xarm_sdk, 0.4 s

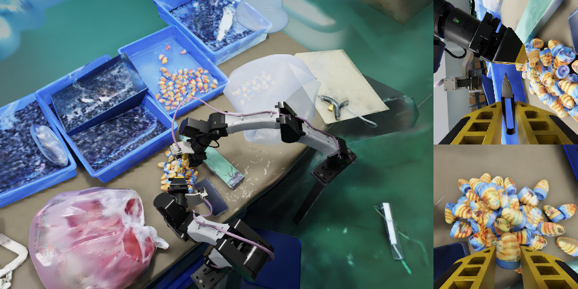R 371 169 79, 15 50 -85, 95 -32 -1, 24. L 295 252 139, 73 -61 -32, -27 17 -95, 13. Camera -168 474 1188, 40 -34 -85, -64 -77 0
right.set_servo_cartesian([371.0, 168.7, 78.6, -179.0, -31.3, 70.9])
right.set_gripper_position(219)
left.set_servo_cartesian([294.9, 252.1, 139.0, -108.6, -2.1, -129.1])
left.set_gripper_position(118)

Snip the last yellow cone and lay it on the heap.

right.set_servo_cartesian([388.9, 166.5, 56.9, -180.1, -31.5, 68.5])
right.set_gripper_position(118)
left.set_servo_cartesian([294.9, 252.1, 139.2, -108.6, -2.0, -129.1])
left.set_gripper_position(89)
